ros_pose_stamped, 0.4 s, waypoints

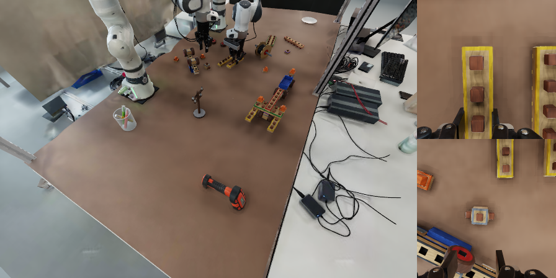R 224 -115 154, 0 -1 -100, 97 -23 0, 48. L 398 29 42, -5 -2 -100, -97 25 4, 31. Camera 821 -1087 765, -29 48 -83, 87 49 -2
right_pose: {position: {x: 0.2236, y: -0.1155, z: 0.1542}, orientation: {x: 0.784, y: 0.621, z: -0.001, w: 0.004}}
right_gripper: {position: 0.0476}
left_pose: {position: {x: 0.3985, y: 0.0293, z: 0.0418}, orientation: {x: 0.612, y: -0.791, z: -0.008, w: 0.024}}
left_gripper: {position: 0.0314}

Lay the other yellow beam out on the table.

right_pose: {position: {x: 0.2237, y: -0.1155, z: 0.1541}, orientation: {x: 0.784, y: 0.621, z: -0.002, w: 0.004}}
right_gripper: {position: 0.0474}
left_pose: {position: {x: 0.4110, y: 0.0280, z: 0.0270}, orientation: {x: 0.619, y: -0.785, z: 0.000, w: 0.002}}
left_gripper: {position: 0.0000}
